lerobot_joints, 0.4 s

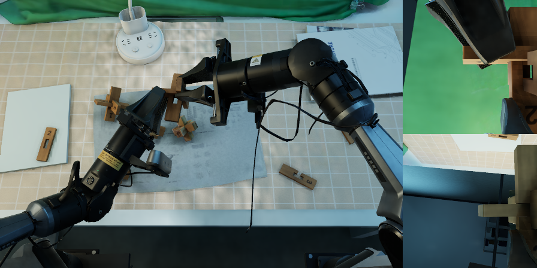R joints 28 92 -86 55 59 99, 289 32 315, 11 85 -51, -99 5 -13, 25. L joints -49 71 -23 -17 -55 103, 286 80 283, 84 -52 16, 12 -11 -99, 24. Camera -21 -4 855, 38 1 -92, 2 -100 0
{"right_j1.pos": 28.1, "right_j2.pos": 91.6, "right_j3.pos": -85.5, "right_j4.pos": 55.2, "right_j5.pos": 59.5, "right_j6.pos": 99.2, "right_grip.pos": 25, "left_j1.pos": -49.1, "left_j2.pos": 70.9, "left_j3.pos": -22.8, "left_j4.pos": -17.3, "left_j5.pos": -55.2, "left_j6.pos": 103.2, "left_grip.pos": 24}

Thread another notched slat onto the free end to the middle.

{"right_j1.pos": 30.9, "right_j2.pos": 93.3, "right_j3.pos": -85.7, "right_j4.pos": 54.6, "right_j5.pos": 55.3, "right_j6.pos": 101.1, "right_grip.pos": 0, "left_j1.pos": -49.1, "left_j2.pos": 71.0, "left_j3.pos": -22.8, "left_j4.pos": -17.3, "left_j5.pos": -55.4, "left_j6.pos": 103.3, "left_grip.pos": 0}
